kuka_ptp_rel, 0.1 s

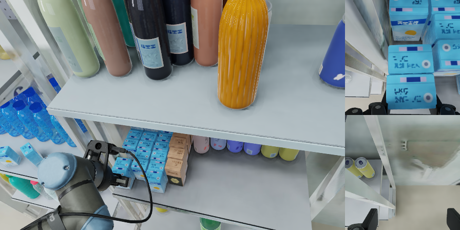R joints -74 -54 -112 -77 83 14, 377 -347 418, 48 -2 -88, -1 -100 2, 88. L joints -42 -70 -158 -26 74 46, 349 352 63, 41 -1 -91, -1 -100 0, 50. Camera 72 10 757, 61 26 -75, 25 -96 -12

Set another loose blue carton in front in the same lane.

L: PTP_REL {A1 -0.29, A2 -0.28, A3 0.17, A4 0.20, A5 0.08, A6 -0.29}
L: GRIP(10.1)
